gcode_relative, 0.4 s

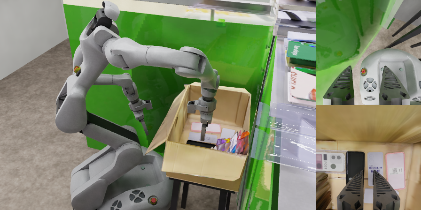R 425 -230 -11, -1 1 -100, 46 89 0, 35. L 199 211 -258, 26 0 -97, 0 -100 0, 119. Base. Camera -104 -1378 1037, 20 80 -56, 97 -24 0

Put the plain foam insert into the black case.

T1 G91 G1 X41.9 Y-0.4 Z12.8 A0.2 B-0.3 C-25.6 S74.3
